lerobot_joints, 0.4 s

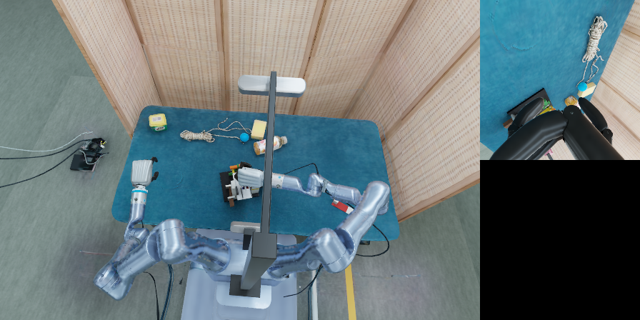R joints 47 -78 37 -103 31 -18 -209, 361 36 243, 46 13 -88, -28 96 0, 18, tips -29 100 107, -50 114 132, -53 87 95, -55 85 65, -70 83 53. L joints 26 -94 -60 -90 -54 -46 181, 352 422 218, 54 -47 -70, 81 8 57, 41, tips 23 97 121, 45 126 140, 38 76 82, 48 74 63, 62 70 51. Camera -155 32 1297, 47 2 -88, 8 -100 2
{"right_j1.pos": 47.1, "right_j2.pos": -78.1, "right_j3.pos": 37.2, "right_j4.pos": -103.1, "right_j5.pos": 31.5, "right_j6.pos": -17.6, "right_j7.pos": -209.2, "right_grip.pos": 19, "right_thumb_x.pos": -28.9, "right_thumb_y.pos": 99.9, "right_thumb_z.pos": 107.4, "right_index_x.pos": -50.3, "right_index_y.pos": 114.1, "right_index_z.pos": 131.5, "right_middle_x.pos": -52.5, "right_middle_y.pos": 86.9, "right_middle_z.pos": 95.1, "right_ring_x.pos": -55.1, "right_ring_y.pos": 84.7, "right_ring_z.pos": 64.8, "right_little_x.pos": -70.4, "right_little_y.pos": 82.8, "right_little_z.pos": 53.1, "left_j1.pos": 25.8, "left_j2.pos": -94.1, "left_j3.pos": -59.7, "left_j4.pos": -90.2, "left_j5.pos": -53.8, "left_j6.pos": -46.1, "left_j7.pos": 180.8, "left_grip.pos": 43, "left_thumb_x.pos": 23.4, "left_thumb_y.pos": 96.6, "left_thumb_z.pos": 120.8, "left_index_x.pos": 44.8, "left_index_y.pos": 126.1, "left_index_z.pos": 139.7, "left_middle_x.pos": 38.2, "left_middle_y.pos": 76.0, "left_middle_z.pos": 82.4, "left_ring_x.pos": 48.3, "left_ring_y.pos": 74.5, "left_ring_z.pos": 63.3, "left_little_x.pos": 62.4, "left_little_y.pos": 70.0, "left_little_z.pos": 51.2}

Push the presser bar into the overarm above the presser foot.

{"right_j1.pos": 46.8, "right_j2.pos": -78.7, "right_j3.pos": 36.9, "right_j4.pos": -102.7, "right_j5.pos": 31.2, "right_j6.pos": -17.8, "right_j7.pos": -209.5, "right_grip.pos": 0, "right_thumb_x.pos": -29.0, "right_thumb_y.pos": 99.8, "right_thumb_z.pos": 107.6, "right_index_x.pos": -50.3, "right_index_y.pos": 114.0, "right_index_z.pos": 131.5, "right_middle_x.pos": -52.5, "right_middle_y.pos": 86.9, "right_middle_z.pos": 95.0, "right_ring_x.pos": -55.1, "right_ring_y.pos": 84.7, "right_ring_z.pos": 64.8, "right_little_x.pos": -70.4, "right_little_y.pos": 82.8, "right_little_z.pos": 53.1, "left_j1.pos": 25.8, "left_j2.pos": -94.1, "left_j3.pos": -59.7, "left_j4.pos": -90.2, "left_j5.pos": -53.8, "left_j6.pos": -46.1, "left_j7.pos": 180.8, "left_grip.pos": 45, "left_thumb_x.pos": 23.2, "left_thumb_y.pos": 97.0, "left_thumb_z.pos": 120.2, "left_index_x.pos": 44.8, "left_index_y.pos": 125.9, "left_index_z.pos": 139.6, "left_middle_x.pos": 38.2, "left_middle_y.pos": 76.0, "left_middle_z.pos": 82.3, "left_ring_x.pos": 48.3, "left_ring_y.pos": 74.5, "left_ring_z.pos": 63.3, "left_little_x.pos": 62.3, "left_little_y.pos": 70.0, "left_little_z.pos": 51.1}
